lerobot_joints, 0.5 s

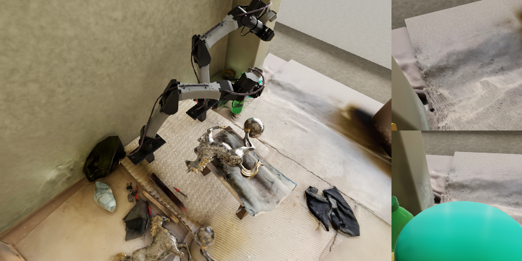R joints 54 122 116 -19 -43 -16, 255 322 439, -16 94 -30, 99 16 -3, 63. L joints 72 83 106 -58 1 1, 120 584 541, 26 78 -56, 95 -32 -1, 69. Camera 656 -494 1197, -42 42 -80, 71 71 0
{"right_j1.pos": 53.7, "right_j2.pos": 122.0, "right_j3.pos": 116.3, "right_j4.pos": -18.9, "right_j5.pos": -42.8, "right_j6.pos": -15.6, "right_grip.pos": 67, "left_j1.pos": 71.6, "left_j2.pos": 82.5, "left_j3.pos": 106.3, "left_j4.pos": -58.4, "left_j5.pos": 0.5, "left_j6.pos": 0.6, "left_grip.pos": 74}

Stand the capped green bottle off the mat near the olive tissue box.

{"right_j1.pos": 53.7, "right_j2.pos": 122.3, "right_j3.pos": 116.5, "right_j4.pos": -19.0, "right_j5.pos": -44.1, "right_j6.pos": -16.6, "right_grip.pos": 24, "left_j1.pos": 72.0, "left_j2.pos": 83.8, "left_j3.pos": 107.7, "left_j4.pos": -58.4, "left_j5.pos": 0.5, "left_j6.pos": 0.0, "left_grip.pos": 75}
